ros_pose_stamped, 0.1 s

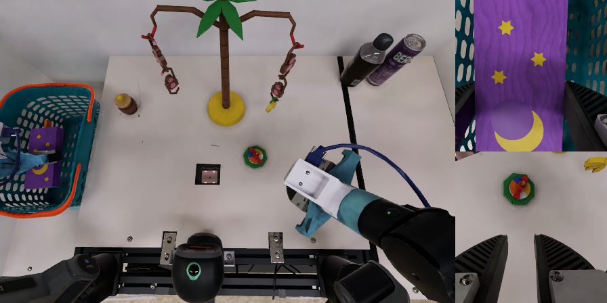R 213 -174 141, 44 24 -87, 82 -51 27, 26. L 286 512 9, 41 2 -91, 10 -99 2, 78. Camera 140 -27 583, 28 1 -96, 1 -100 -1
right_pose: {position: {x: 0.2127, y: -0.1739, z: 0.1407}, orientation: {x: 0.829, y: 0.497, z: 0.257, w: 0.011}}
right_gripper: {position: 0.0261}
left_pose: {position: {x: 0.2861, y: 0.5119, z: 0.0085}, orientation: {x: -0.977, y: -0.052, z: -0.208, w: 0.001}}
left_gripper: {position: 0.0784}

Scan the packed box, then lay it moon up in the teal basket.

right_gripper: {position: 0.0263}
left_pose: {position: {x: 0.2855, y: 0.5164, z: -0.0509}, orientation: {x: -0.979, y: -0.051, z: -0.199, w: 0.009}}
left_gripper: {position: 0.0743}
